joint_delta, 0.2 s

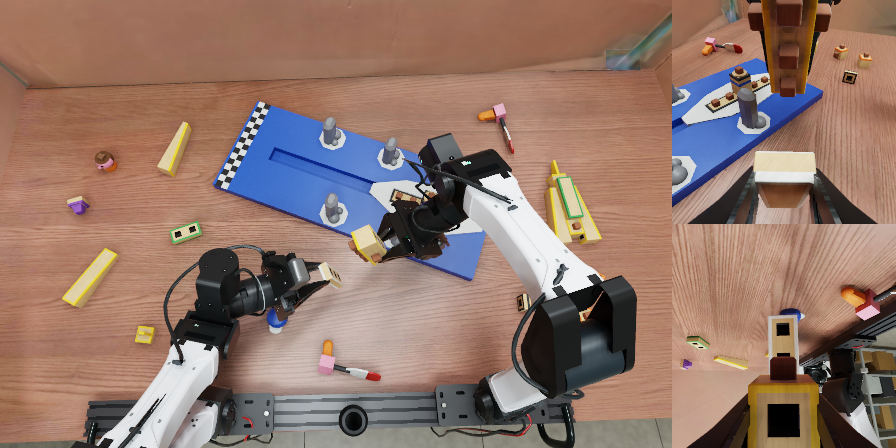R joints 16 99 78 -73 -45 87, 259 -54 177, -23 65 -72, -95 -31 3, 32. L joints -13 63 16 19 54 22, 222 55 160, 32 -91 -28, -94 -34 2, 31. Camera 32 32 909, 36 -1 -93, -4 -100 0

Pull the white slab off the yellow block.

R497495501500494495486 L500502499497500500487
